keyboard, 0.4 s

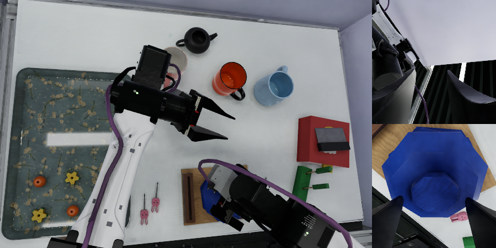R 267 623 -101, -20 97 13, 55 0 84, 82. L 179 459 71, 96 20 -18, 25 -40 88, 41. Camera 708, 21 97 15, 98 -21 0

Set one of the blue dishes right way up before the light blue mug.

L> x1
